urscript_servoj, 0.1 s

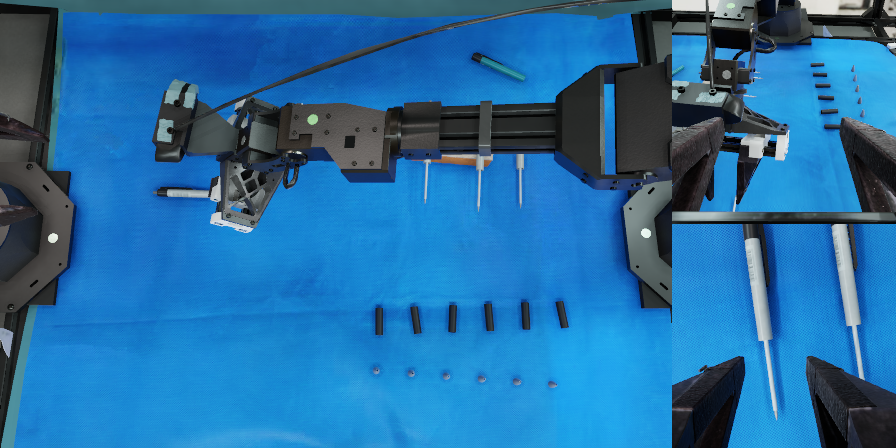R joints -6 40 -24 -1 42 4, 65 159 60, 6 51 -86, 99 -15 -2, 34. L joints 1 -89 68 -3 25 1, -5 286 289, -2 -100 -6, -100 1 4, 63. Camera -167 20 769, 24 -1 -97, 0 -100 1
servoj([-0.0963, 0.7055, -0.4192, -0.0218, 0.7412, 0.0653]) # right
rq_move(119) # right
servoj([0.0104, -1.5495, 1.1823, -0.0606, 0.4391, 0.0129]) # left
rq_move(0) # left

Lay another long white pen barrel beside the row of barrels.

servoj([-0.0667, 0.4928, -0.0644, -0.2431, 0.6358, 0.4576]) # right
rq_move(140) # right
